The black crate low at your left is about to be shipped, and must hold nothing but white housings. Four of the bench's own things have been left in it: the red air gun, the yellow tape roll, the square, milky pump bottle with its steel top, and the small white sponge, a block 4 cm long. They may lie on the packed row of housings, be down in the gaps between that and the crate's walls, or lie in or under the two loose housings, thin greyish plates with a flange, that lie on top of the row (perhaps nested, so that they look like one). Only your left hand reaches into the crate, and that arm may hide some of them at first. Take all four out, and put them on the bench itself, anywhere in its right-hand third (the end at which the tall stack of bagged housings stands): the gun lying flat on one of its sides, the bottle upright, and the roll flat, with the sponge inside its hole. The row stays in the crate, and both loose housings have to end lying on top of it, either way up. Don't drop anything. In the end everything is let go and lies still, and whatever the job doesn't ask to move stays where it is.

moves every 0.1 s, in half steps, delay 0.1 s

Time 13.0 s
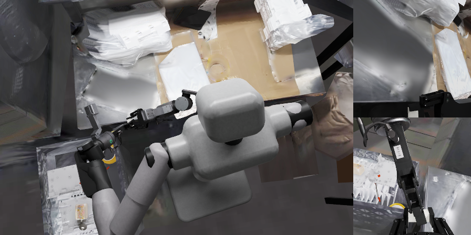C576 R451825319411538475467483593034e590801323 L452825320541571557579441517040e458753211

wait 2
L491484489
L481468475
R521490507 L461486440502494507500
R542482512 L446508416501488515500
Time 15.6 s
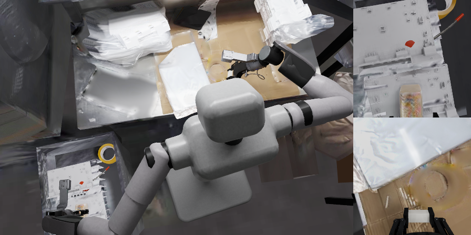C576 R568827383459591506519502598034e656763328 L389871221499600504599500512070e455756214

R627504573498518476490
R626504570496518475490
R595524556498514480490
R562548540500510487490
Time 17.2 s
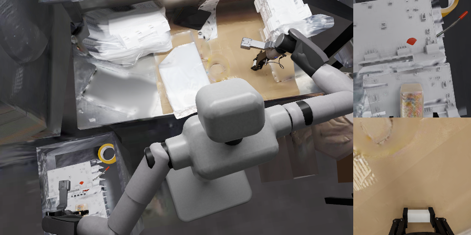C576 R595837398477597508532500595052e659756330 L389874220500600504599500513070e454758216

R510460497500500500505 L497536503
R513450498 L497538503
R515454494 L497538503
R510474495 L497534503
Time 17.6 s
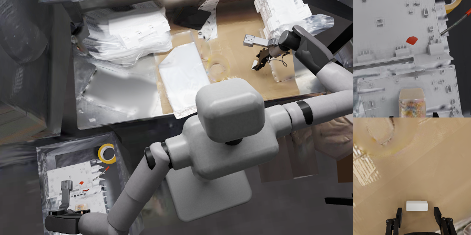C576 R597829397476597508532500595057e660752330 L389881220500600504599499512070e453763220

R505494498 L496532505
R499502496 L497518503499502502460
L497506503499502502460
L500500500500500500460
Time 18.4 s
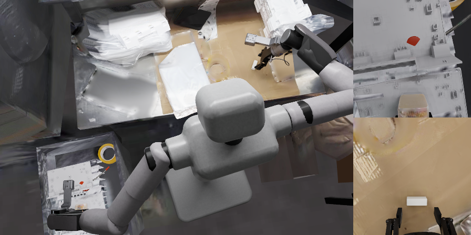C576 R597828397477597508532500595057e661750329 L389885221500600503599500512048e452765221

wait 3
R480498489500496506500 L500478500
R459496478502490511500 L500458500
R424492457504480520500 L512426515515498505490
R397490442506472527500 L526406530528496510490
R383488433507470530500 L548408550549492517490
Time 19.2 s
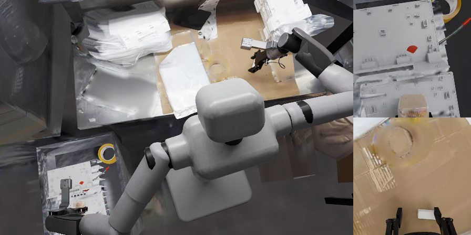C576 R583826390463593507519500598057e661752327 L391873226496599514599502514048e460760214

R380488430506470532500 L562420574569490521490
R377488428505468534500 L570426581576486524490
R377488428506468532500 L569428583576484524490
R375484432508468532500 L570428587579484523490
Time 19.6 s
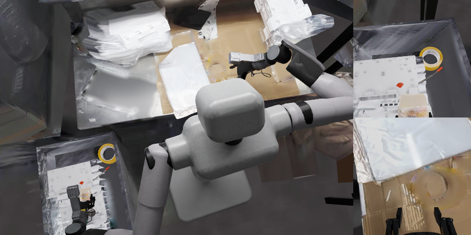C576 R559824375443582500497498600057e658761325 L403857243479577560597508524048e483760207

R373482432507468534500 L568428591579484523490
R373482432505468534500e451578500 L564430591578484514490
R373480432505466534500e442580503 L563430593579486504490
R373480433507468534500 L559434594575484485490
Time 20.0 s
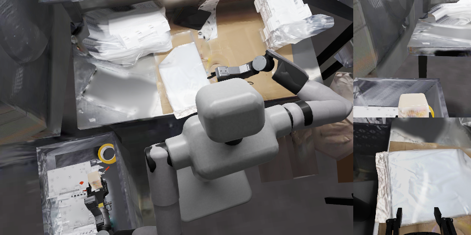C576 R534820361427567488474489596057e649774325 L417841262465530589593499537048e500769210

R375482434507470534500 L558438596572484469490e537514517
R373482432505468534500 L549442591563490452490e520488496
R375484434505468534500 L548458582553498438490
R375484434505468534500 L537460570546502433490
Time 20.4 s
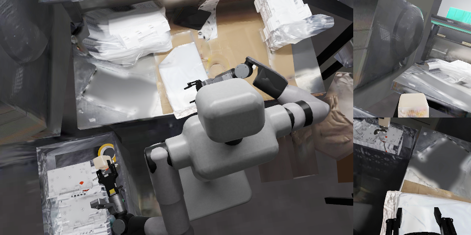C576 R509817347417549473458476587057e634788327 L426830279460501592581453535048e506770213

R375484432506468532500 L531462565543504430490e489468477
R375484432506468532500 L528466560537506428490e478462471
R375482432505468534500e379538509 L538474563533510427490
R382486437506470532500e377528507 L540478562531506426490
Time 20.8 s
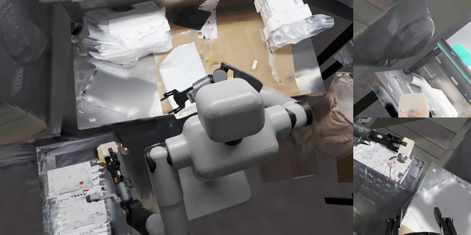C576 R485814333416531455446461574057e614796330 L431824292461495592544411514048e506765209

R385486440505472529500 L540480562530504426490
R414490456504478520500 L545486560526502422490e491470482
R440492471504486514500 L545490560525502422490e483468482
R472498488502494505500 L550494557519506424490
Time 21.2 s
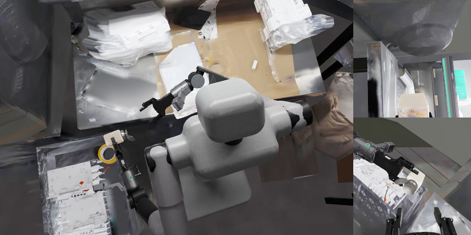C576 R467812323420519443442450564057e596799332 L438822303459499591489401494048e506761207

R491502497 L547492554518506430490
R499504504 L535492539515504450490
L526494528511502468490
Re504494512 L513498513503502484490e487494495
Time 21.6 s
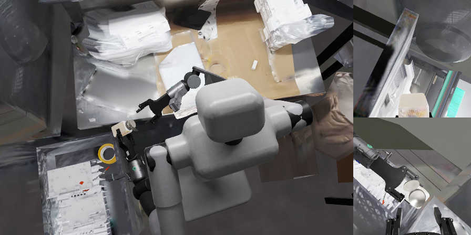C576 R466812323420519443442449564057e593799332 L445821312462505592452413485048e504758206

Re504496512 L506496506e487494495
hold
hold
hold
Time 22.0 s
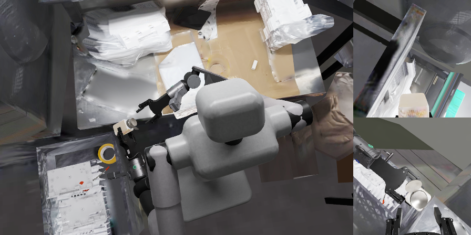C576 R466812323420519443442449564057e592798333 L446821312463506593450414486048e503758205

hold
R481502494
R463506485
R458506475
R460506474
R465506473
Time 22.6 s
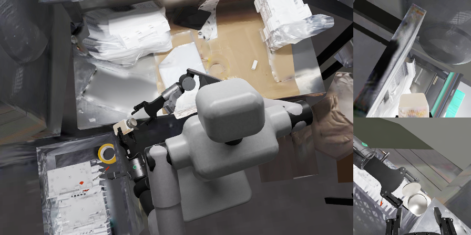C576 R459814319420519443442449564057e588798333 L446821312463506593450414486048e503758205

R466506476e477492513
R480502485499500502460e489492515
R496502494502498501460
R501500498500500500460
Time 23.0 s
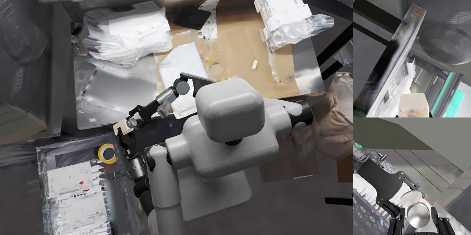C576 R454814316420519443442449564037e585797334 L446821312463506593450414486048e503758205

R500500500500500500463
R500500500500500500463
R500500500500500500463
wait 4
L500502500500500500518
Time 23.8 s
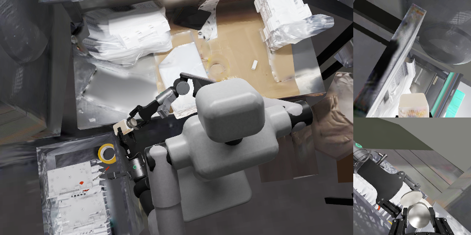C576 R454814316420519443442449564037e585797334 L446821312463506593450414486048e503758205

L500502500500500500518
L500500500500500500516
hold
hold
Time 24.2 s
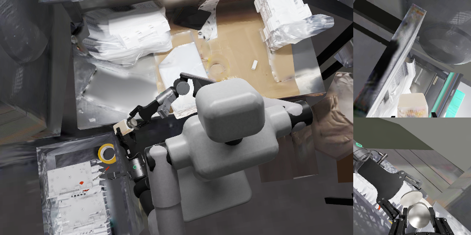C576 R455815316420519443442449564037e585797334 L446821312463506593450414486064e503757205

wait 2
L510500478
L517498455
R518494515 L513516413487498502500
R537490527e536494525 L505528387475500504500
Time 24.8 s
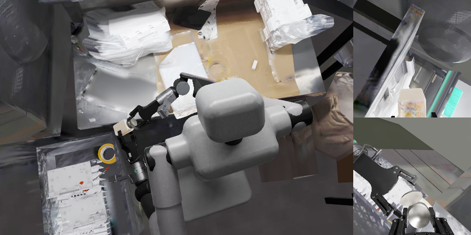C576 R456814317421519442442449564037e587797335 L448821305464507593451414487064e503752203

R563490562487506495490e561494527 L467558387453500509490
R584494582474508489490 L435580400436502514490
R595498600467512485490 L417580408431504517485
R596496602465514484490 L417580408432504515490e498498499
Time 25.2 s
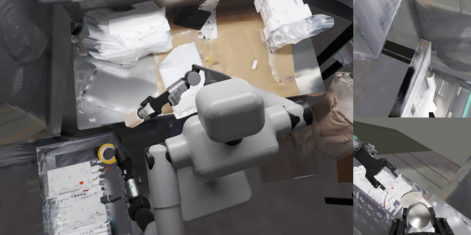C576 R471811331419514443442464573037e598795339 L438836284463540584458412524052e502744201

R598496603465516484490 L416578410433502515486e507518504
R600498604465516484490 L410574410435500518491
R601498602468516483490 L413576413433502517487
R600500604469518479490 L415576416433504515491e470548509
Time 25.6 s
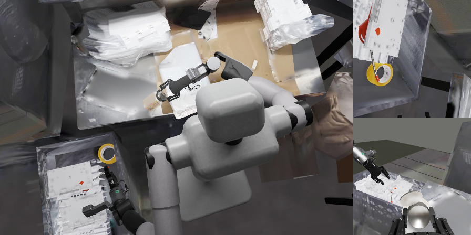C576 R490809351415509449448490585037e612792341 L422853265459572556468431565037e498747201

R600500604472520476490 L421572422438504515487e474562514
R601498602477522473490 L419568428444500517492
R601496602481524470490 L439552450458502511492
R601496600481524468490e571444520 L462538470471502505500
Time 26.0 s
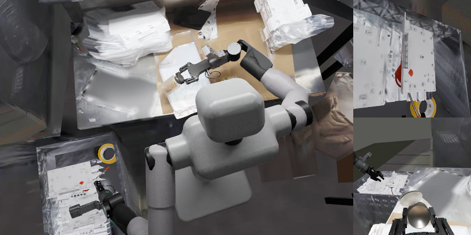C576 R509809371410518460462516591037e625785343 L408866249452584524475460588024e491755203

R602494602487524464490e568436523 L481518483484500503500
R604496605490526461490 L494506498e504512506
R602492604495528460490 Le511508504
R601494602497528459490
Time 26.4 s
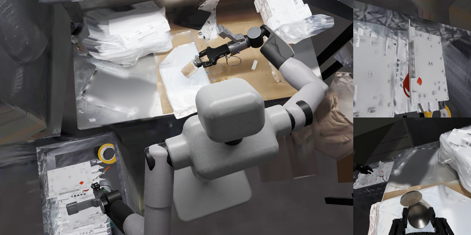C576 R530809391412539474486532594037e637774346 L406869248451585519476466591022e488758204

R601492602501528460490
R602492604503528459490
R605494608506530458490
R603492607510530459490
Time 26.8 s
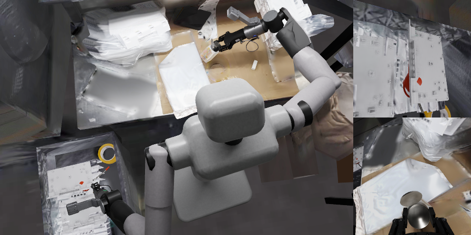C576 R550809411424564491515532594037e642764350 L405869248451585519476466591022e489759205

R604494603512530458490
R602496602515530456490
R602494602517530455490
R603494601517530457490
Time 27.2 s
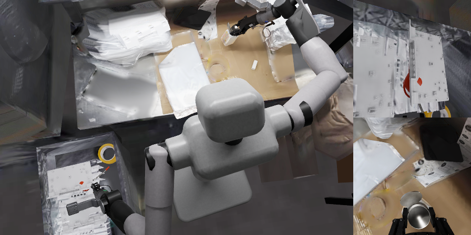C576 R571810432448585512542513590037e643758354 L405869247451585519475466591022e489759205

R575518576511522468490
R548544550507514479490
R521552520501506490490
R509546505
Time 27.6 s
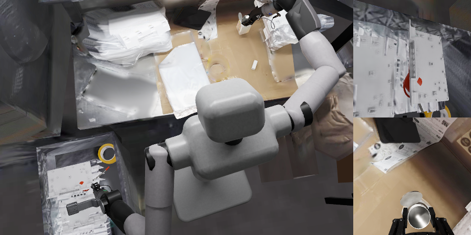C576 R581815443464591522553500585037e641756357 L405869247451585519475466591022e489759205

R507530498
R505514498
R504502499
R504502501
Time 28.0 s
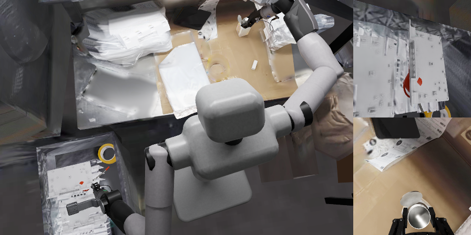C576 R582819443465591522553500585037e640757357 L405869247451585519475466591022e488759205

R504502501
R504502501
R504500501
R504500501
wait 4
R503500499500500500518 L494514500
R502500501500500500518 L487526502
R496486499500500500516 L482532509
R491470495 L482532511
R487446494 L481532513
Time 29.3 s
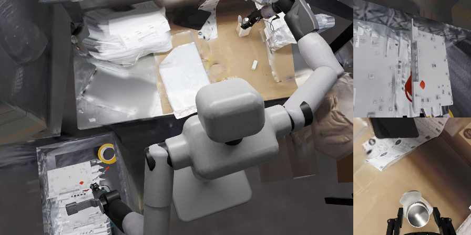C576 R582816443466591522554500584053e640756357 L402874247451585518475466591022e486763207

R486430491 L481532513
R487438494 L483530513
R489454496 L486528510
R493480496 L491516508502502501478
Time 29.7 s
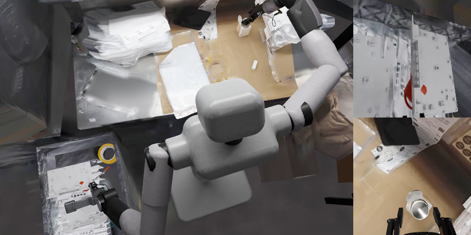C576 R581805442465591522554500584053e641753357 L399880249451585518475466591022e483767210

R494492498 L496506505502502501478
R497500497 L501502503500500500489
R495500496 L501500504500500500494
R495500496 L498498506500500500494
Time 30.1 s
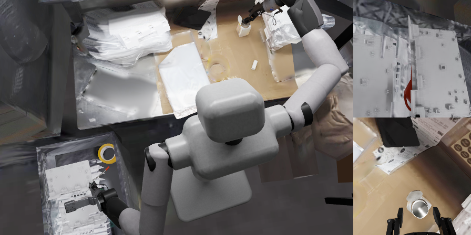C576 R581804442465591522554500584053e642752357 L399881249451585518475466591007e482769210

R494500498 L498498506502502501494
R496502499 L499498504
hold
hold
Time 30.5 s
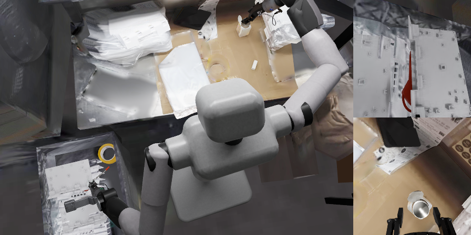C576 R580804441465591522553500585053e641752357 L398881250451585520476465591007e482768210

hold
L503482491494498498494
L507462485492498499494
L526464460492500499494
L549480430490500499494
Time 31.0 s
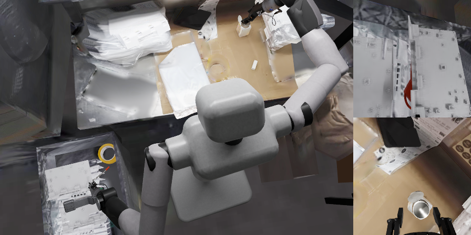C576 R580804441465591522553500585053e641752357 L401876247452586516475469592007e485764208

L570494399488498498494
L577498393490498499494
L585502387488498498494e574464487
L585502387488498498494e574470494
